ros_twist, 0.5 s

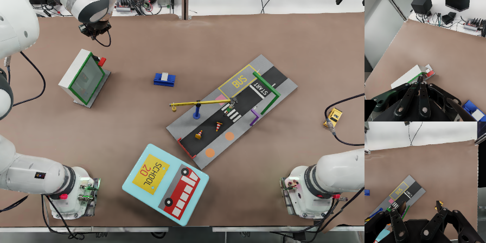R 576 -576 458, 2 -1 -100, -6 -100 1, 84. L 580 407 297, 12 49 -86, 54 -76 -36, 0. Camera -80 21 1045, 34 1 -94, 0 -100 -1

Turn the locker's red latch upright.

right_twist: {linear: {x: 0.000, y: 0.000, z: 0.000}, angular: {x: 0.00, y: 0.00, z: 0.00}}
right_gripper: {position: 0.084}
left_twist: {linear: {x: 0.019, y: -0.015, z: -0.096}, angular: {x: 0.24, y: -0.17, z: 0.33}}
left_gripper: {position: 0.000}
